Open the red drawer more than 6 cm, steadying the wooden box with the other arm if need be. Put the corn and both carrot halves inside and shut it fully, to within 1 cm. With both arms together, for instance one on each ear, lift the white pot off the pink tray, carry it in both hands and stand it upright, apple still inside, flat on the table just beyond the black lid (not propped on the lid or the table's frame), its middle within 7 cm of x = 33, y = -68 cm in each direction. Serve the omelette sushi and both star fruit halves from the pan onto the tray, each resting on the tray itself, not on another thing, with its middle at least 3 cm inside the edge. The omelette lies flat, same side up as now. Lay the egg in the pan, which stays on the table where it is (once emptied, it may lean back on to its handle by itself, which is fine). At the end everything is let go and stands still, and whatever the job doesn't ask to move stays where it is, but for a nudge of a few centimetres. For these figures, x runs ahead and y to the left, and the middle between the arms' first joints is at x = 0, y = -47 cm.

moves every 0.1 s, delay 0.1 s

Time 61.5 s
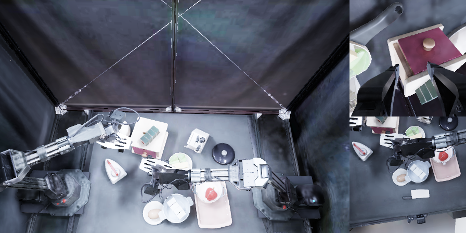C563 R491783335480581554407466516046 L453765343511598515403508523044

R523503468498496498500 L524511490506501498500
R529505467498496498500 L528513490507500497500
R522504470499496498500 L522510492506501497500
R524505470499495497500 L524511490506501498500
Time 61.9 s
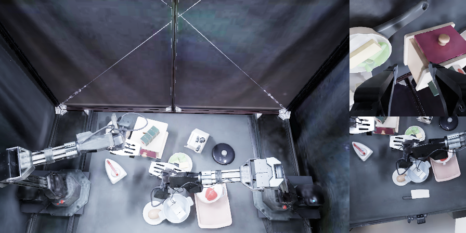C563 R500781331480582554407467516046 L463768339516597521404510525045

R530506470499495497500 L527512491507500497500
R523506473498496498500 L522510492506501498500
R525507472498496498500 L526508490506501497500
R532508472498496497500 L530510491507500496500
